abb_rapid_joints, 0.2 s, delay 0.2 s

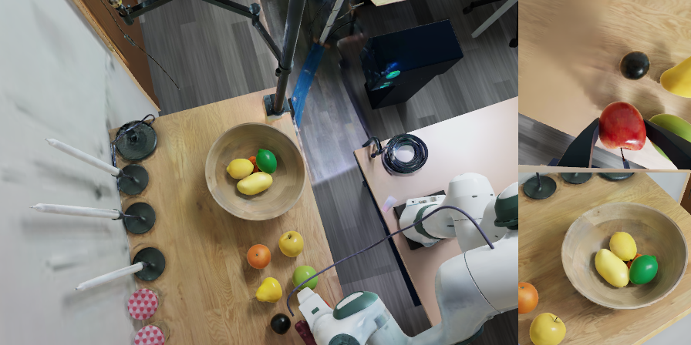R joints -13 0 28 -132 0 132 42, 490 132 64, -2 3 -100, 29 -96 -4, 76. Camera 580 -165 1107, -6 -17 -98, -95 32 0
MoveAbsJ [-13.4,0.0,27.6,-132.5,0.0,132.4,41.9], vmax, fine, tool0;
g_MoveTo 76.0;

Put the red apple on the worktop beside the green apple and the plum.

MoveAbsJ [-13.0,2.4,27.8,-132.9,-4.7,135.3,45.7], vmax, fine, tool0;
g_MoveTo 71.3;
